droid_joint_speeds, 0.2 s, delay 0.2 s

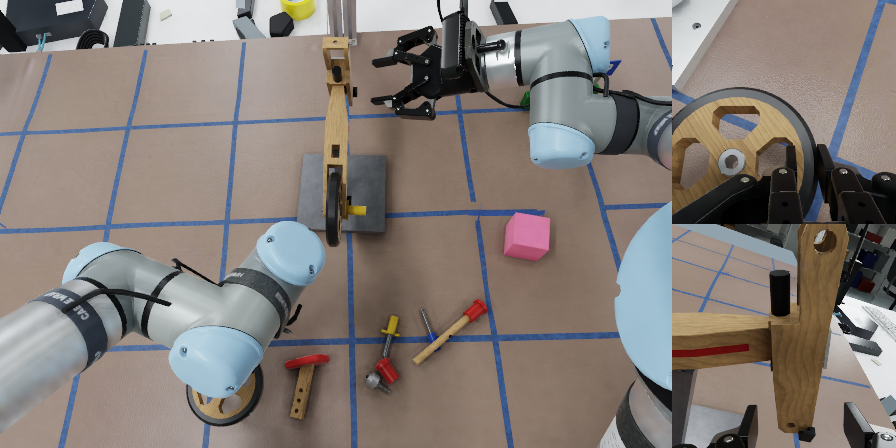R joints 84 -59 97 -146 -25 -94, 691 -61 220, 22 89 -40, 93 -7 35, 60. L joints -114 -97 -125 -74 114 -143, 287 211 84, -22 53 -82, 92 38 0, 18. Camera 179 -17 801, 41 4 -91, -2 -100 -6

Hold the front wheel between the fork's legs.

[0.00, 0.00, 0.00, 0.00, 0.00, 0.00, 0.31, 0.12, -0.28, 0.55, 0.02, -0.15, 0.39, 0.99]
